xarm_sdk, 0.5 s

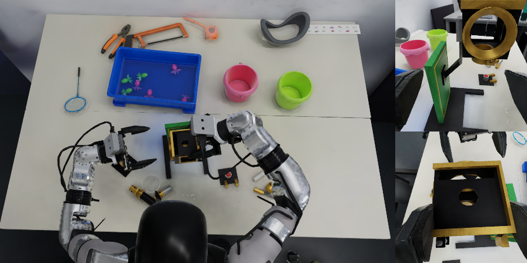R 297 -15 258, -11 77 -62, 99 13 -1, 71. L 306 97 208, 26 -96 -7, -96 -26 -3, 83. Camera 24 -32 1079, 35 0 -94, 2 -100 1
right.set_servo_cartesian([297.5, -14.9, 258.1, -179.0, -51.4, 96.4])
right.set_gripper_position(726)
left.set_servo_cartesian([305.7, 97.2, 208.0, -157.6, -85.7, -97.1])
left.set_gripper_position(843)

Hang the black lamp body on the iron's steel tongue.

right.set_servo_cartesian([296.3, -14.9, 253.8, -178.7, -51.2, 96.3])
right.set_gripper_position(312)
left.set_servo_cartesian([305.6, 97.0, 208.0, -157.4, -85.8, -97.4])
